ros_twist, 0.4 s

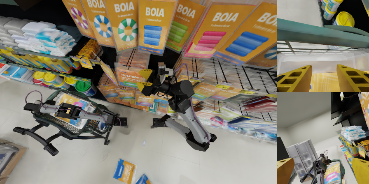R 137 5 1400, 21 93 31, 93 -9 -36, 87. L 133 860 935, 46 55 -70, 89 -35 31, 38. Camera -90 7 1731, 43 2 -90, 3 -100 -1

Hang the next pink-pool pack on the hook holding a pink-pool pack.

right_twist: {linear: {x: 0.000, y: 0.000, z: 0.000}, angular: {x: 0.00, y: 0.00, z: 0.00}}
right_gripper: {position: 0.088}
left_twist: {linear: {x: 0.024, y: 0.010, z: -0.096}, angular: {x: -0.02, y: 0.00, z: 0.00}}
left_gripper: {position: 0.022}
